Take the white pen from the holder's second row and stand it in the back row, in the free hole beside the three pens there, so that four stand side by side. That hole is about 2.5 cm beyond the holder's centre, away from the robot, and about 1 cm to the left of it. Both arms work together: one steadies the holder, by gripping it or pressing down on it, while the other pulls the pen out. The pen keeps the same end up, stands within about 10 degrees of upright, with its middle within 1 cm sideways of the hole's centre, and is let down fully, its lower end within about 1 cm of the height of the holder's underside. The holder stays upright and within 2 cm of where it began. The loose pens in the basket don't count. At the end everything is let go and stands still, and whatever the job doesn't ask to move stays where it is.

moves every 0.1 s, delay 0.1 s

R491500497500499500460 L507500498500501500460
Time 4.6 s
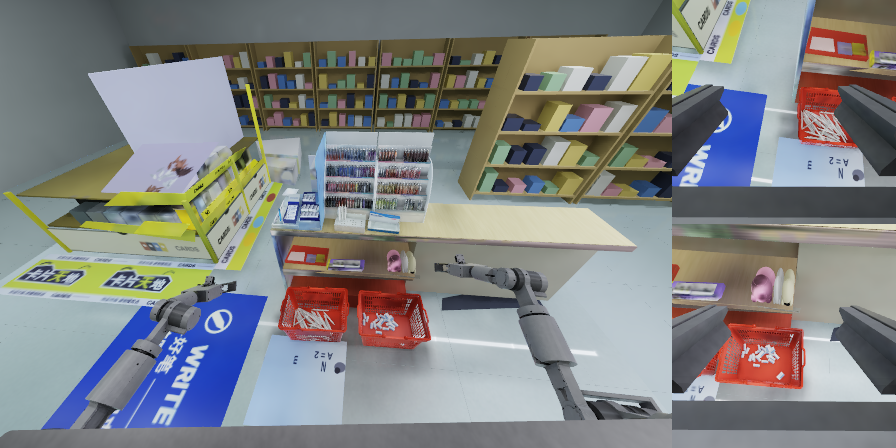C539 R613692411501569572600500499075e616643273 L378702398500567574600497503076e377645257 E500539

R486499495501499500460 L513500496501503500460
R473500491502498500463 L522500494502505500460
R463501487502496500483 L530501491502506500460
R457502485502496500500 L536501490502506500475
R455502484502496500500 L540500489502507500491e500499488
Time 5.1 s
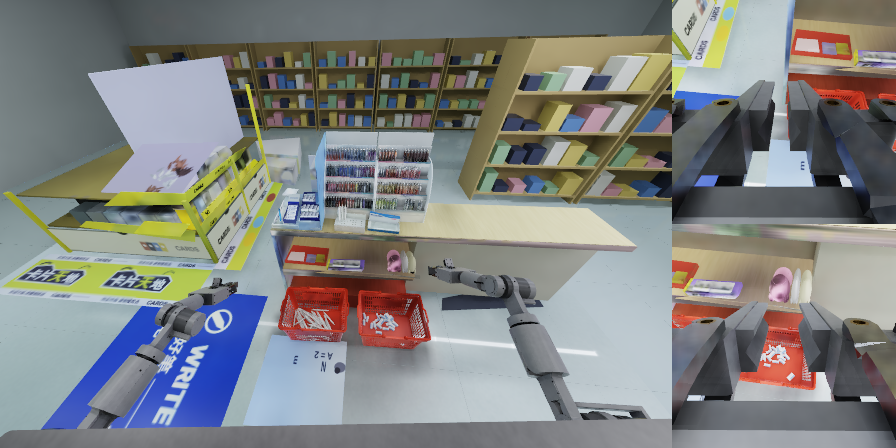C539 R595693406496567574600501505025e609644267 L391701396506565576600497495000e379645254 E500539

R454501484502496500500 L541500489503508499500e496499489
R454501484502496500500 L540501489503508500500
R454501484502496499500 L540501489502508500500
R454501485502496500500 L541500489502508500500
R454501485502496500500e490500487 L540500489503508500500
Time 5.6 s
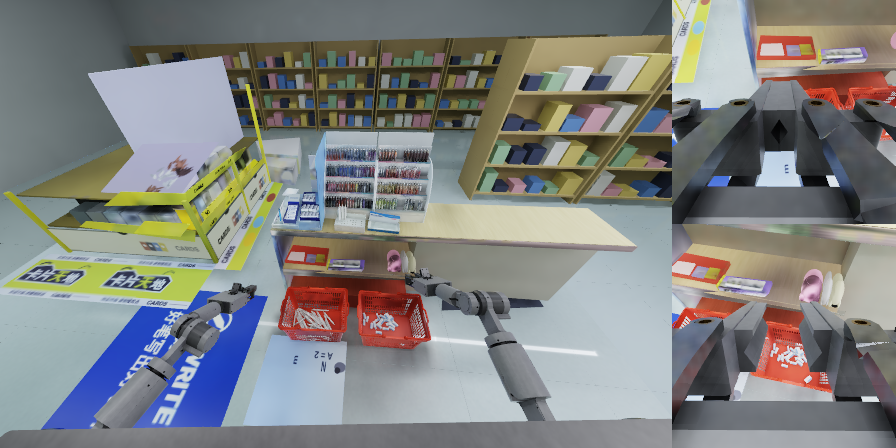C539 R568693398489564576599502513025e597645257 L413701391518561577598497480000e381645250 E500539

R455501484502496500500e493500489 L541500489503508499500e498499495
R456501485503495499500 L541500489503507499500e496499498
R455501485503495500500 L539500489503508501500
R454501485502496500500 L540500489503508501500
R454502485502496500500e490498495 L540500490503508500500
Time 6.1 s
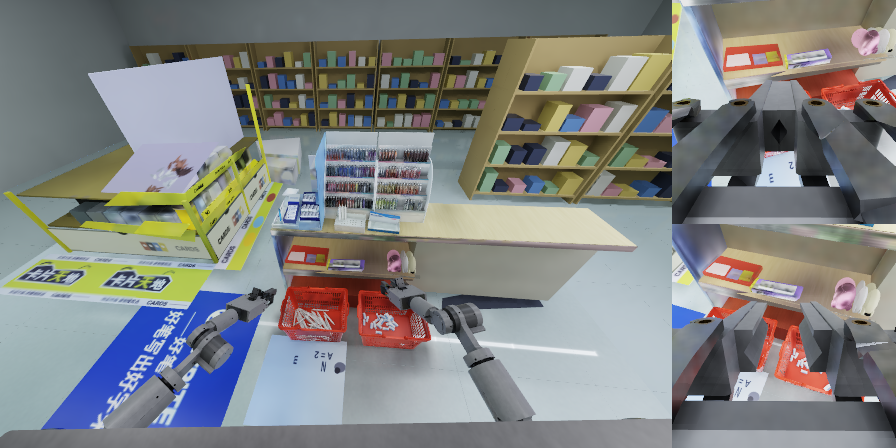C539 R545694390482560578598501521025e590644251 L434701387529557577594497467000e382645248 E500539

R454501485502496500500e496500498 L541500490502508499500
R456501486503495499500 L541499490502508499500
R455500486503496499500 L540499490503507500500
R455501485502496500500 L540499490503507500500
R457500486502496500500e493499504 L538499491503507499500e499500508
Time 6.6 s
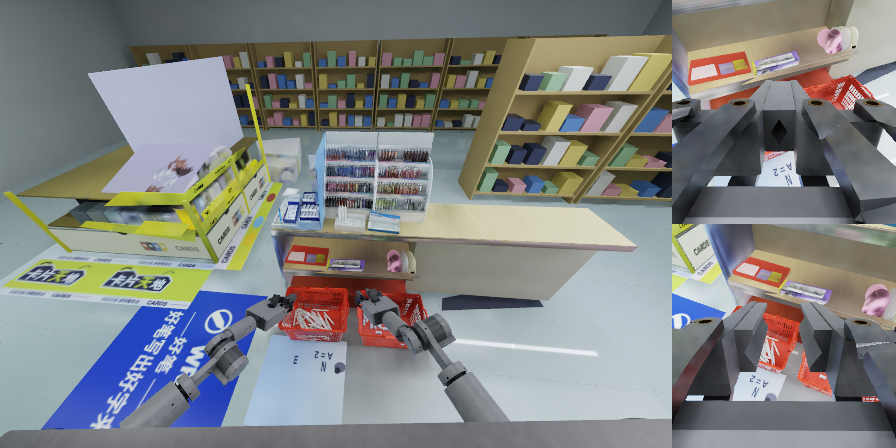C539 R519695380475557578596501529025e582642248 L456702381540553574588498453000e387645248 E500539

R459500488502496500500e496500507 L535499491503507499500e497500510
R471500493503496498500 L525499493502506501500
R480499495 L518499496501503500500
R492499498e503502506 L508499498
Re510504507 L502499499
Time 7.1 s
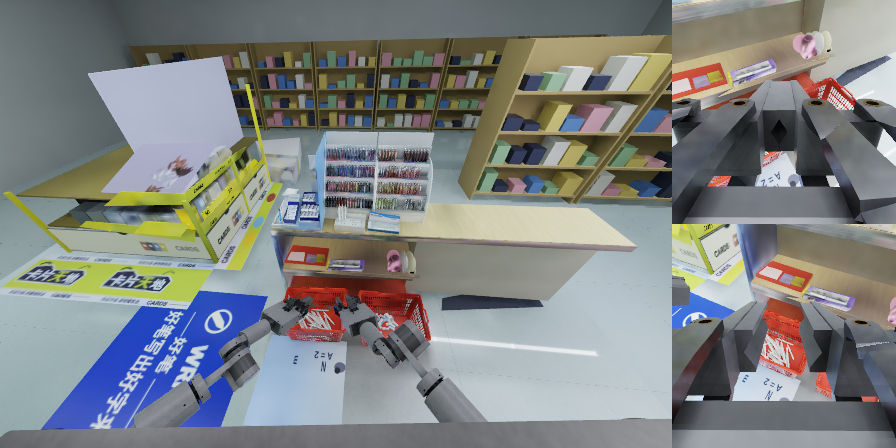C539 R500696374470555578594501535025e576640248 L470702378548551572584499445000e388645251 E500539

R504500502
R504500502
R504500502
R504500501
R503500501
hold
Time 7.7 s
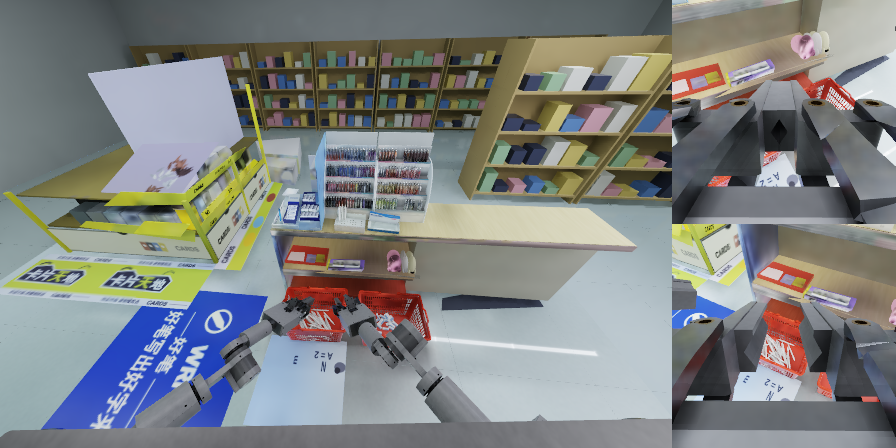C539 R500696374471555578594500535025e578641250 L471702378548550572583499445000e388645251 E500539

B505500500
B510501499
B515501499
B518501499
B519501499
B520502499
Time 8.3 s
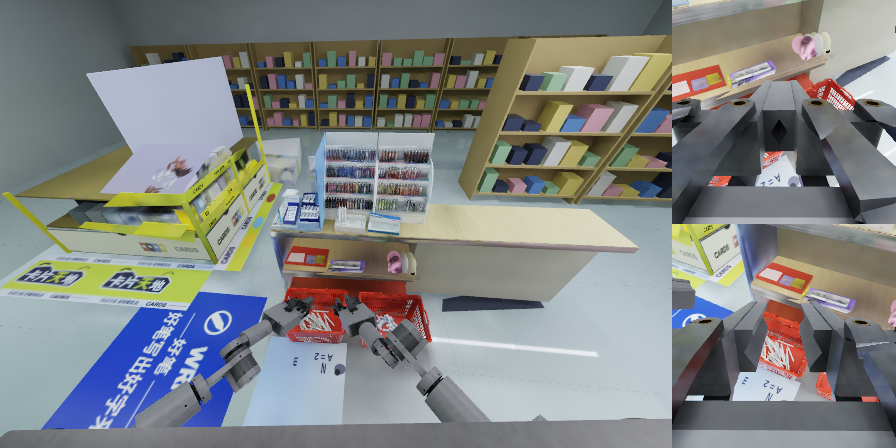C539 R499697379470555578593500536025e577642255 L469704381548550572584499445000e388646254 E500539

B520502499
B520502499
B520502498
B519502498
B519502498
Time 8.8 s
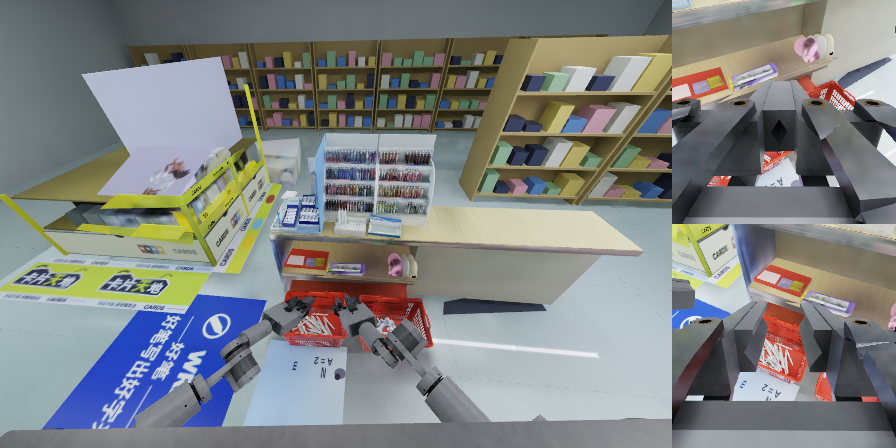C539 R502695378470555578593500535025e581640255 L473701381548550572584499445000e391644254 E500539

B519502498
B519502498
B520502498
B520502498
B520501498
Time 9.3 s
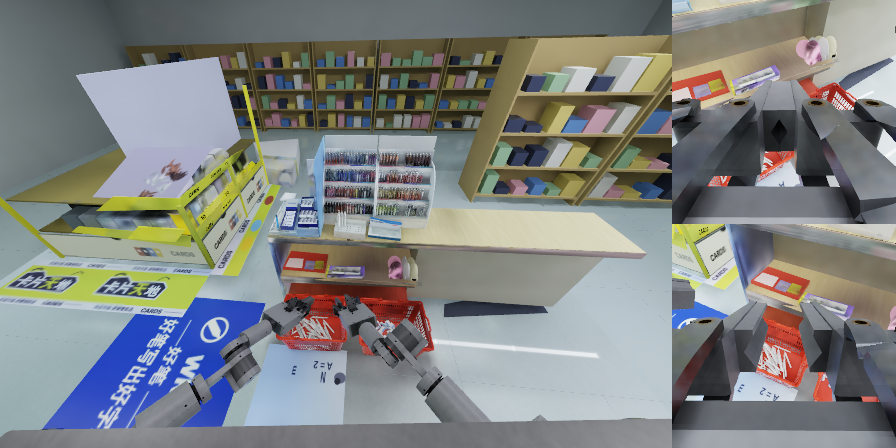C540 R507697375471555578594500535025e585642250 L478704378548550572583499445000e396647251 E500539

B520501498
B519502498
B519502498
B519502498
B520502499
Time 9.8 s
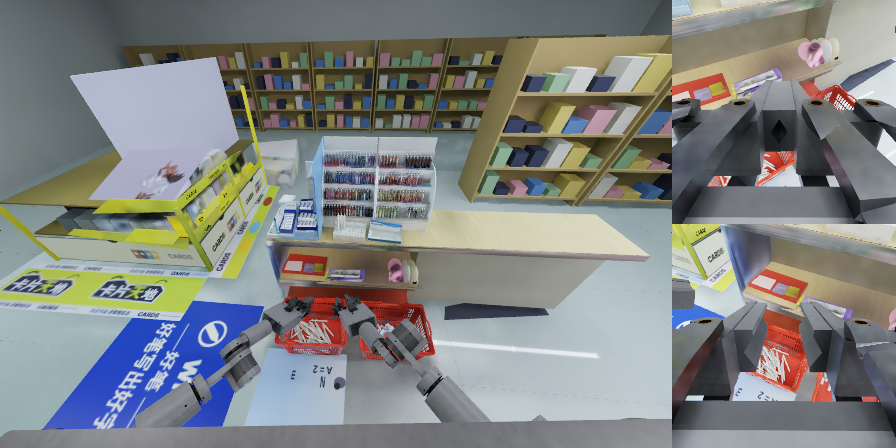C540 R504699372473555579594500533025e579645246 L474706376550550571582499443000e389649251 E500539

B520502499
B520502498
B520502498
B519502498
B519502498
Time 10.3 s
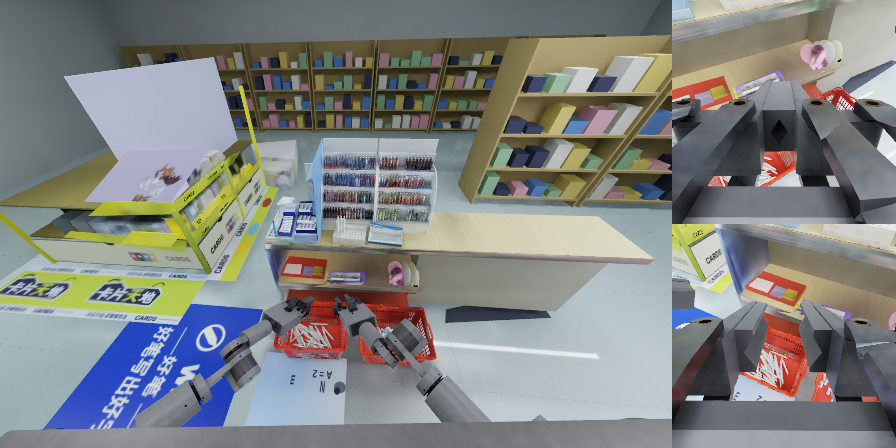C539 R501692381471555578594500535025e579638257 L472699384548550572583499445000e389642258 E500539

B519501498
B519501498
B520501498
B520502499
B520502499
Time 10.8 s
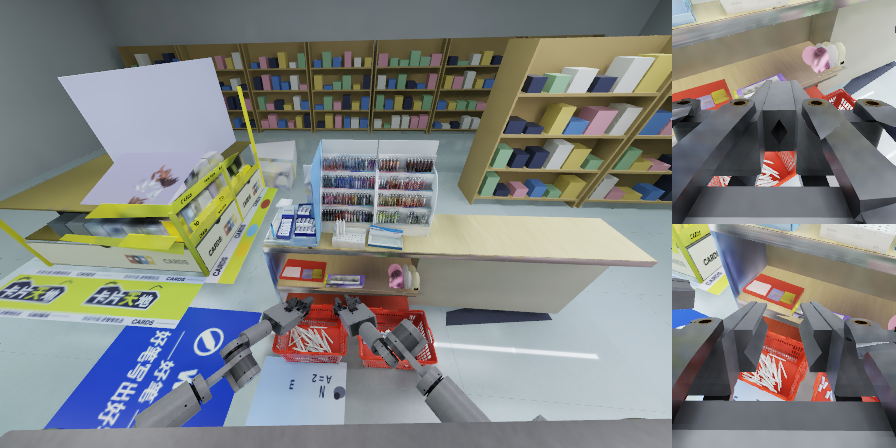C539 R505694377470555578594500535025e583639253 L475700380548550572584499445000e394643253 E500539

B520502498
B519502498
B519502498
B519502498
B519502498
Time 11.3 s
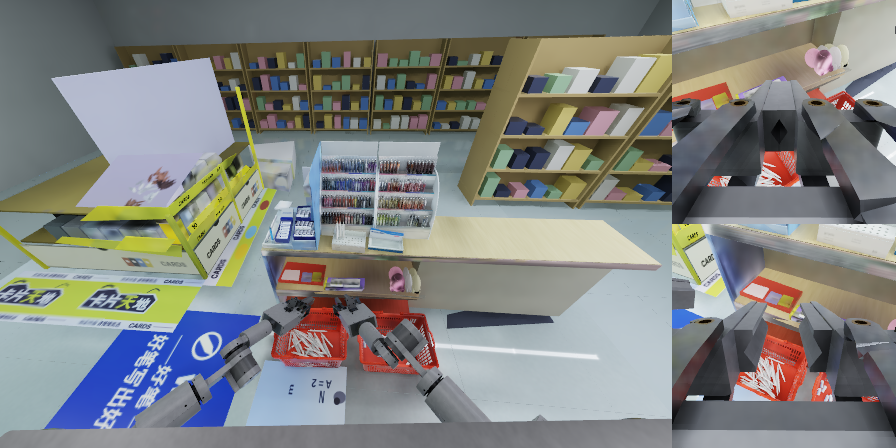C539 R503693378471555579594500535025e581638253 L474699381548550572583499444000e391642254 E500539

B520502498
B520502498
B520502498
B520502498
B519502499
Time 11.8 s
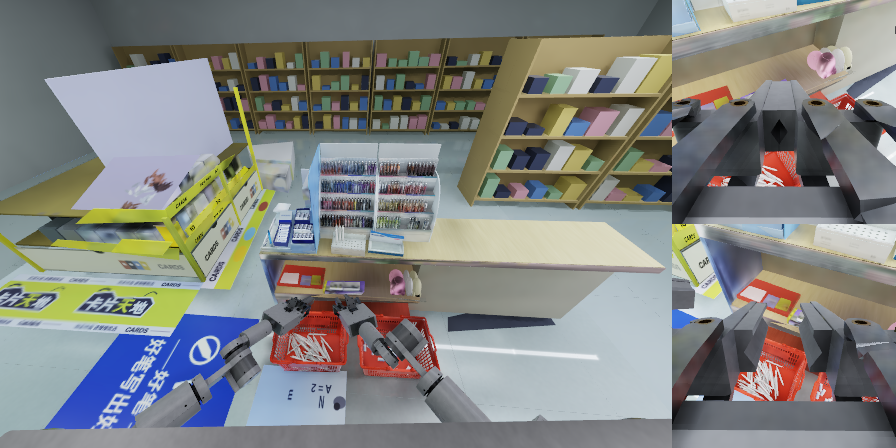C539 R499696375471555578594500535025e577641251 L470703378548550572583499445000e387646252 E500539

B519501498
B519501498
B519502498
B520502498
B520502498
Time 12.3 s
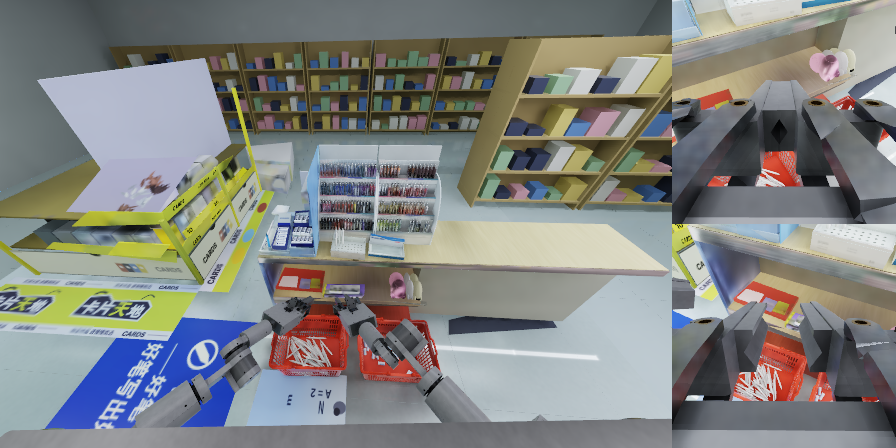C539 R500693376471555579594500534025e577638251 L471699379549550571583499444000e387642253 E500539

B520502498
B520502499
B519502499
B519502498
B519501498
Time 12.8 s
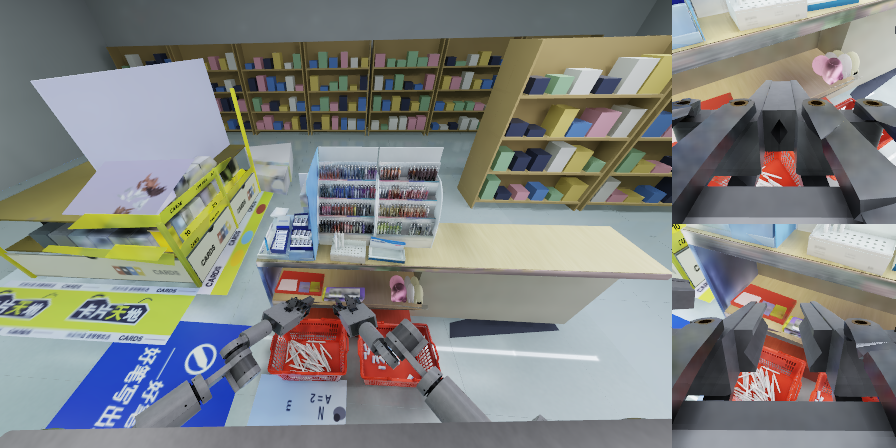C538 R502692378471555579594500534025e579637254 L473698382549550571583499444000e389641256 E500539

B519501498
B520501499
B520502498
B520502498
B520502498
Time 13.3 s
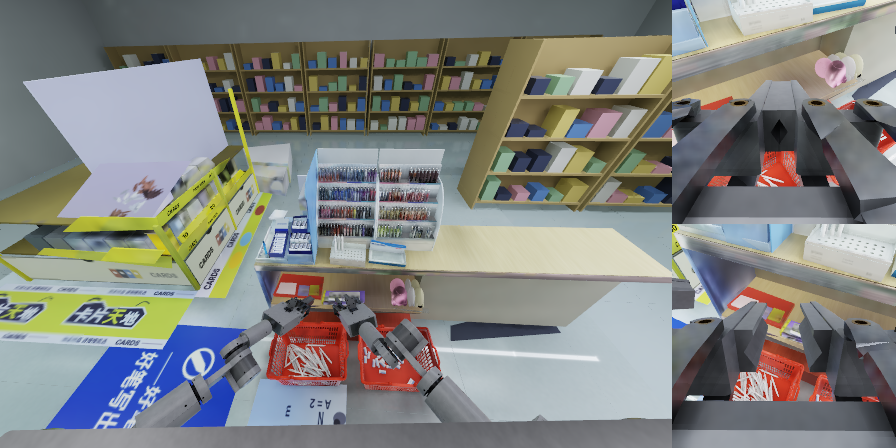C539 R502695379471555579594500535025e579641254 L472702382548550572583499444000e390645256 E500539

B520502498
B519502498
B519502498
B519502498
B519502499
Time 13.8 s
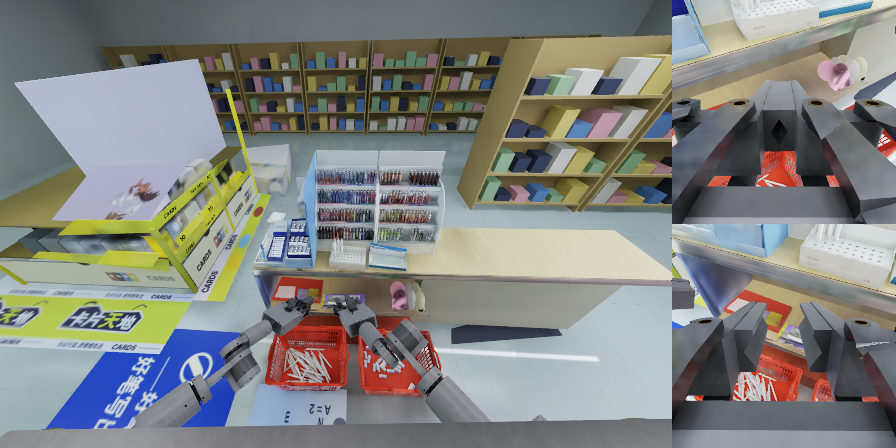C539 R501694378471555578594500535025e578639254 L471700381548550572583499445000e389643255 E500539

B520501499
B520501498
B520501498
B520501498
B519502498
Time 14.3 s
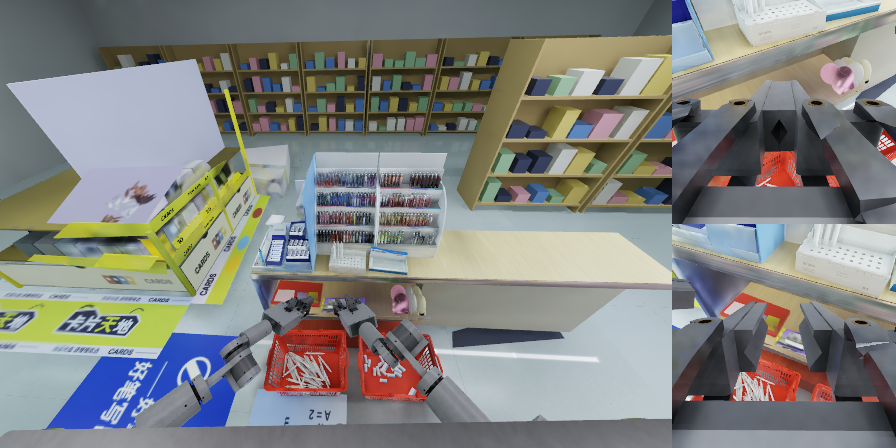C539 R500696375472555579594500534025e576641249 L471702378549550571583499444000e387645253 E500539

B519502498
B519502498
B519501499
B519501499
B520501498
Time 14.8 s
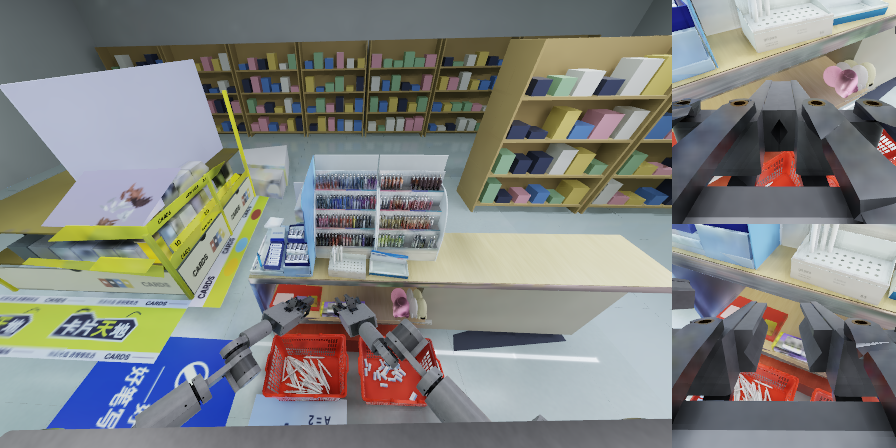C539 R500693378471555579594500534025e577638253 L470699381549550571583499444000e387642255 E500539

B520501498
B520501498
B520501498
B519501498
B519501498
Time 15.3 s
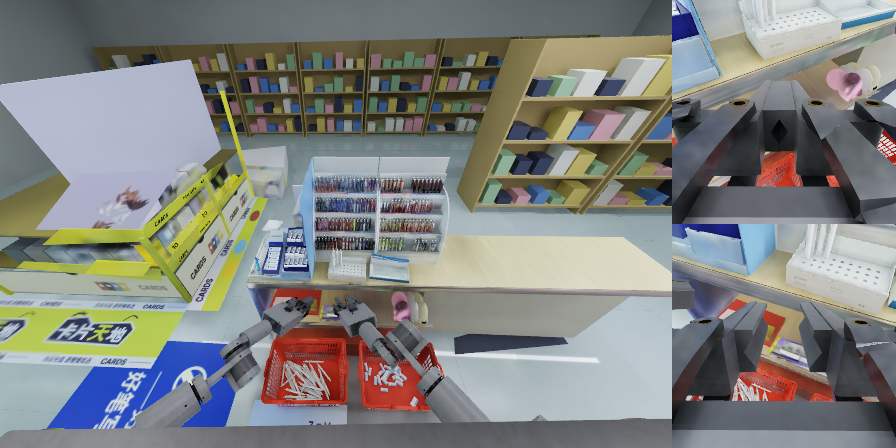C539 R507696377470555578593500536025e586641254 L477702380547550572584499446000e397645252 E500539

B519501498
B519501498
B520501499
B520501499
B520501498
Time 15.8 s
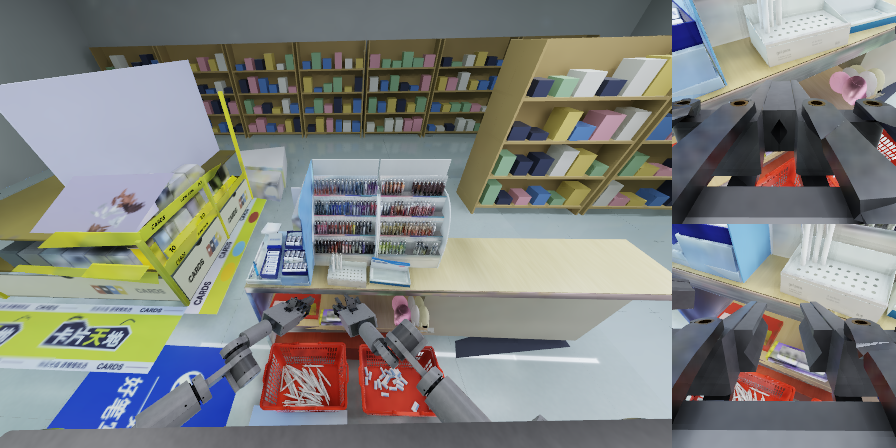C539 R506692378470555578593500536025e585637255 L476698381547550572584499446000e396641253 E500539

B520501498
B519501498
B519501498
B519501498
B519501498
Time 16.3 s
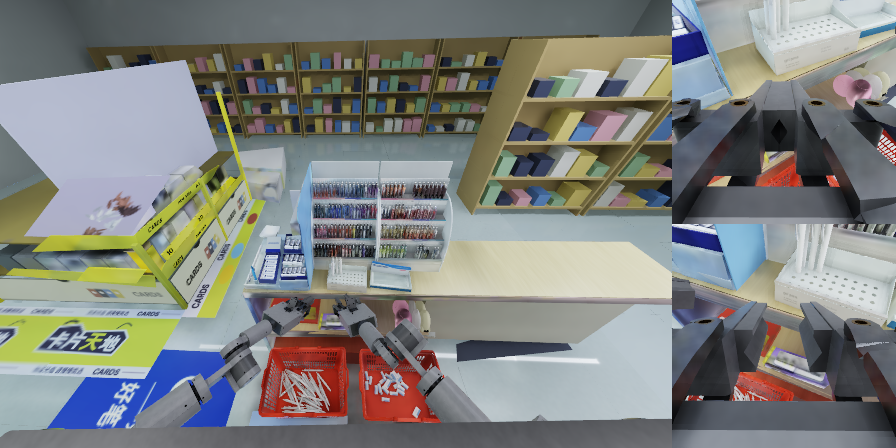C539 R502694377471555578594500535025e580640252 L472701380548550572583499445000e390644253 E500539

B515501499
B510501499
B505500499
hold
hold
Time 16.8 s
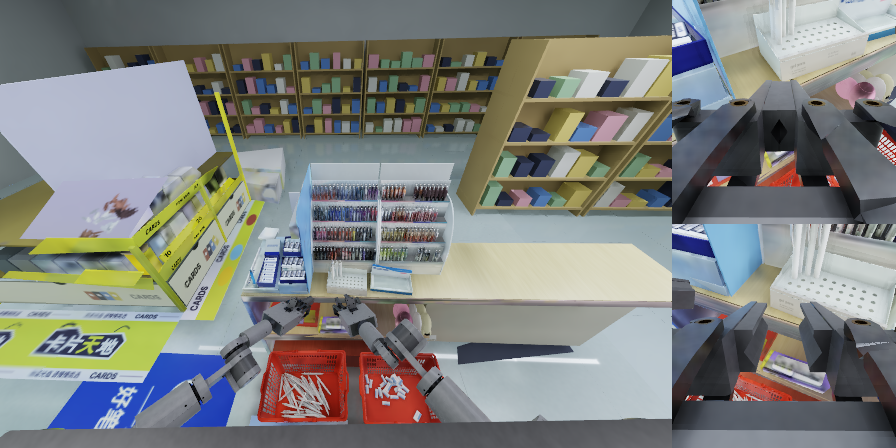C539 R501695375471555579594500535025e578640252 L472702378548550572583499444000e390644254 E500539

hold
R498498508501500501500 L507502509499500501500
R496497516501501501500 L514504519
R495495525502503501500 L522503530498501501500
R494493530502503501500e499499536 L527504535497501502500e518495548
R492493532502503500500e502499542 L528502537498500502500
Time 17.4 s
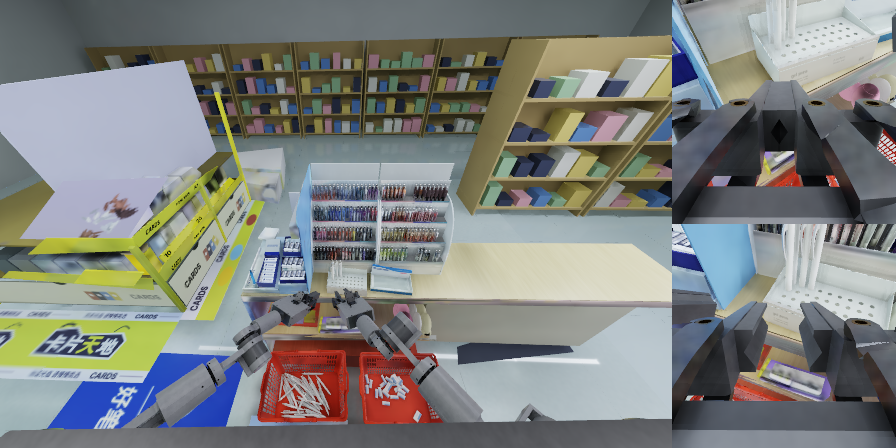C539 R500694383473553580595501532025e576639257 L478704388547553570583500444000e395644263 E500539

R494492534503503499500 L526503535499500502500
R494492532503502500500 L520503526
R492493532502502501500 L514503519e508492526
R494494527502502500500e496492533 L511505515e505492523
R494494521502502500500e500493530 L509506515
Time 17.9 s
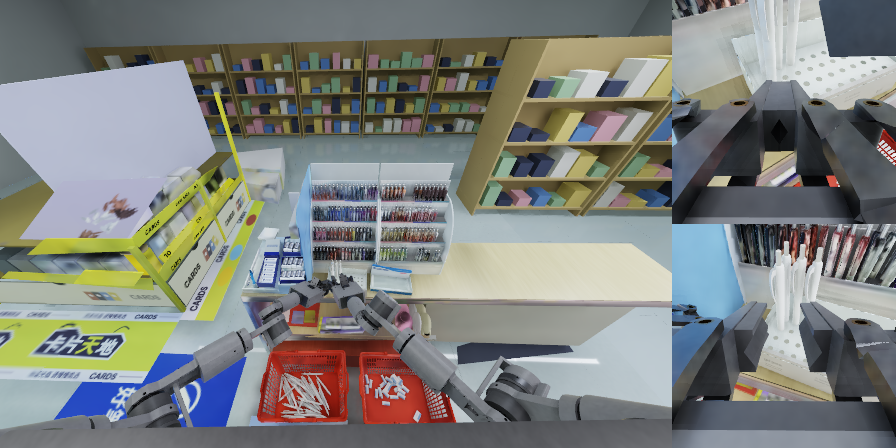C539 R496691400476550584596501527025e572636274 L489706402546556569583500444000e405640281 E500539

R498496513 L506502509
R500498503 L502499502
hold
hold
hold
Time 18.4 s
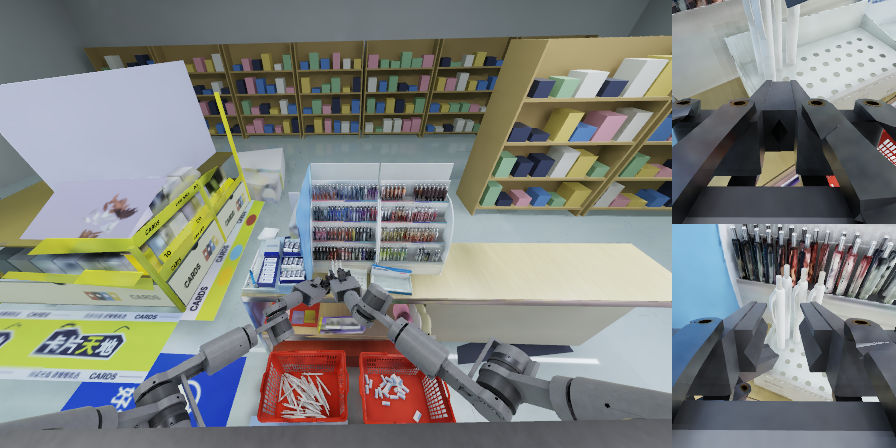C539 R495689404477548585597501525025e572635281 L490708405546556569583501444000e407638285 E500539

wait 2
L500502500
L500504500
L500503500
L500503500
L501504500
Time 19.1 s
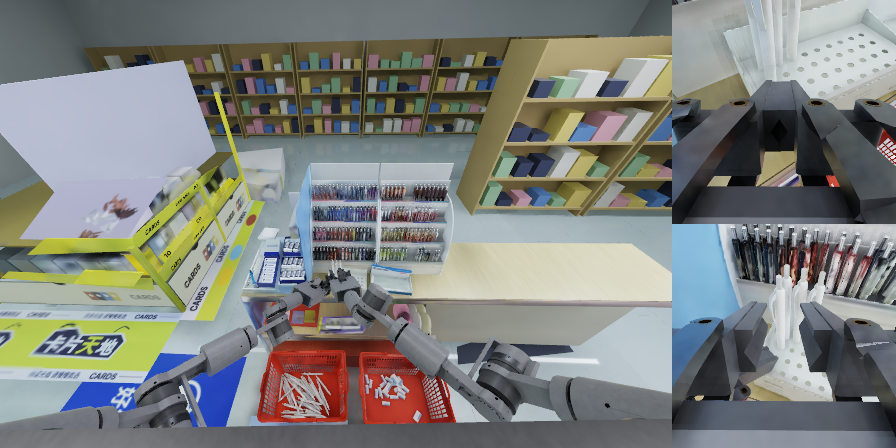C539 R495689404477548585597501525025e572635281 L490710404546556569583501444000e407638284 E500539

L501504500
hold
hold
L500501500
hold
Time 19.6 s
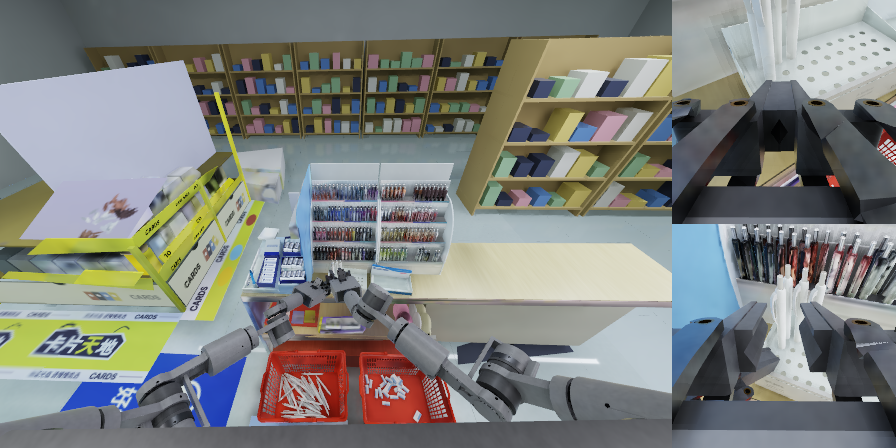C539 R495689404477548585597501525025e572635281 L491710405547555569583501444000e409638284 E500539

L500501500
L500502500
hold
hold
hold
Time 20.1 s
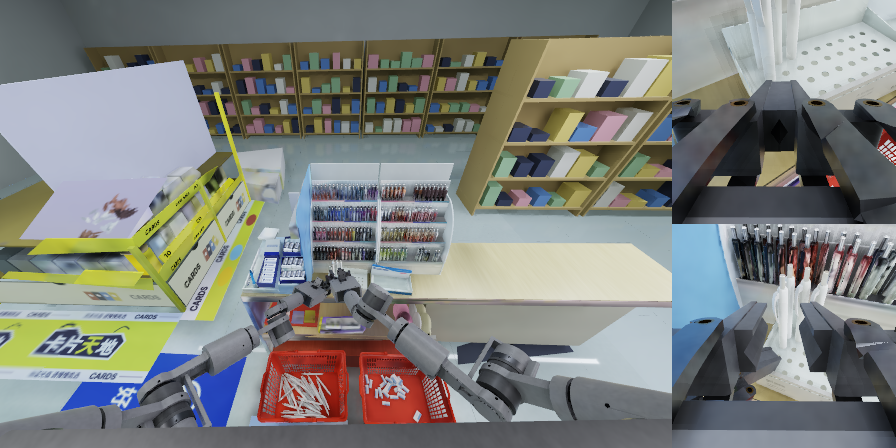C539 R495689404477548585597501525025e572635281 L491710405547555569583501444000e409638285 E500539

L500502500
hold
hold
L500501500
L500502500
L499502500
